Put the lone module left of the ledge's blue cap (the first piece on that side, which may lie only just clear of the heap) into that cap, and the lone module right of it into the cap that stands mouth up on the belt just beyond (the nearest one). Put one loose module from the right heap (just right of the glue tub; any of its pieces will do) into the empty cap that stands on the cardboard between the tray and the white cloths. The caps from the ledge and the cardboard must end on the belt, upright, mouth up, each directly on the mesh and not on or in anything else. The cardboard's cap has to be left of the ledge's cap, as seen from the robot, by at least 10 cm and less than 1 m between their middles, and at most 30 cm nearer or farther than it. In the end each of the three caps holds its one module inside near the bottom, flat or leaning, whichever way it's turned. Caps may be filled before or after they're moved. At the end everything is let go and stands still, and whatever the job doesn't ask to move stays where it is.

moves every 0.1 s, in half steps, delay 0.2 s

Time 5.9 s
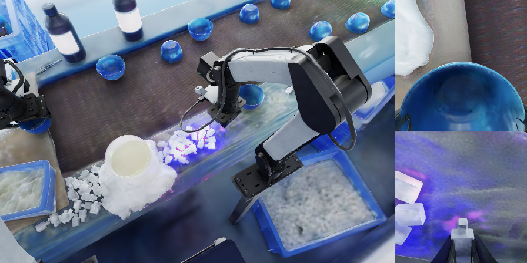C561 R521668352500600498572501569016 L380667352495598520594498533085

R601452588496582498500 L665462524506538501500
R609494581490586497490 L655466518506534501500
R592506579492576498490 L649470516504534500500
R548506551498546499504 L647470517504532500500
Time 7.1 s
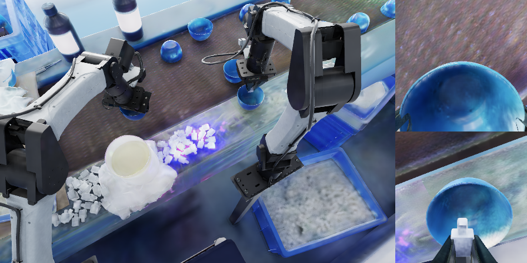C561 R541659374499600499599501516016 L451667363508597525597498476085

L496538503500500500500
R499500502500500500504 L497522505
L495514504
L496508507
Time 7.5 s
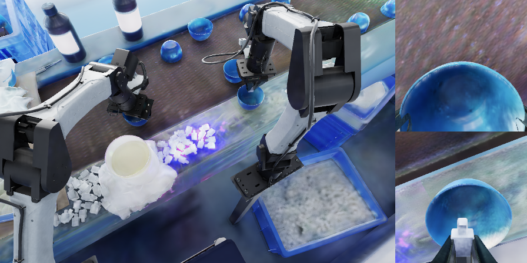C561 R541659374499600499599501515016 L452675362507597523597499476085

R499498502500500500490 L495508504
L495508504
R499498502500500500504 L495508504
L496506503
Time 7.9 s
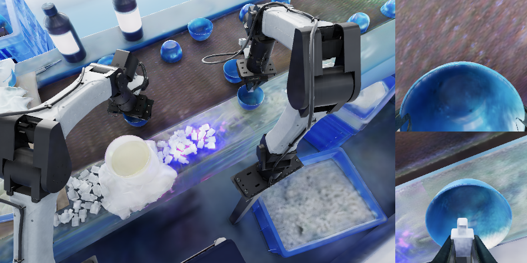C561 R541659374499600499599501515016 L452675362507597524597499476085

L497506501
R499498502502500501490 L497504501
hold
R500498500500500500504
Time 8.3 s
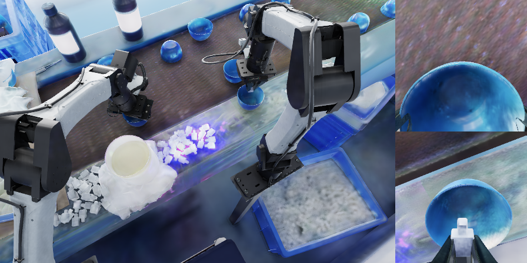C561 R541659374499600499599501515016 L451675363507597524597499477085

hold
hold
R500500500500500500490
hold
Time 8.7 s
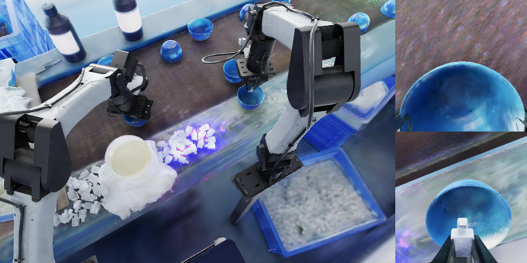C561 R541659375499600499599501515016 L451676363507597524597499476085

R506528501504498500504 L501498498498500499514
R513556502509498500500 L501498498497500501514
R512578499506500501500 L497468489495500502509
R509582500504498500490 L494436481492500503500
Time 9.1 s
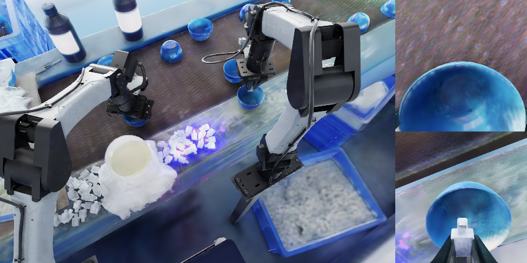C561 R541660375499600500599501515016 L451676363507597524597499476093

R503562504504498500490 L481396479
R502552496500496500504 L470370480497498501500
R503532495 L435366469503490499500
R502520496 L408360464507482499500
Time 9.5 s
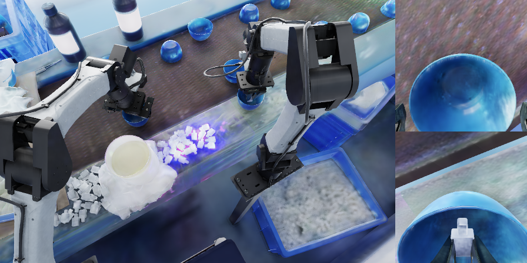C561 R542671373499600500599501514016 L450670362506598520597499476097

R503512495498498499514 L382380453510472498500
R505510491496498498511 L368410450510466498500
R506480480492498498507 L364444437505464498500
R506450471489498499500 L367458439503464499500
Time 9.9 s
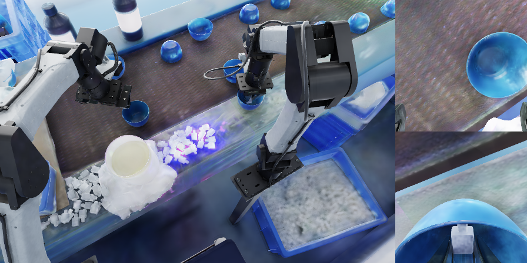C561 R542673374499600501599501514023 L434655358504597523599499487097

R505424478492500498500 L373454444507464499500
R504406488496502498500 L377446451509464500500
R504424493498502499500 L394444457511468501500
R504450493498502499500 L408448464511472501500
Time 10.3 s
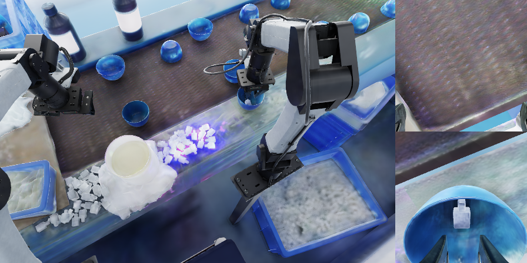C561 R542664374499600500599501514027 L408652347499598520600499509097

R503486486496502498540 L445462472509482500500
R505504487496502498540 L468474479506488501500
R503504490498500499540 L491476487506494501500
R503504490498500499533 L501472494508496502500
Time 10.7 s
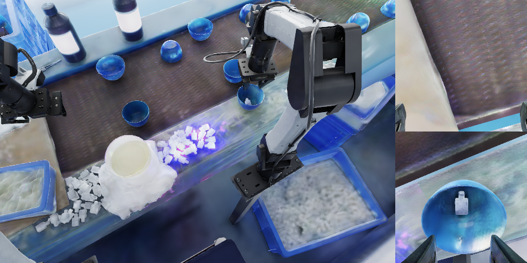C561 R542658375499600500599501513056 L395649343497598521598499521097

R503504490498500499523 L504470497509498500500
R503504490498500499507 L505466498511498501500
R503504490 L505466498511498501500
R503504490 L506466496508498502500
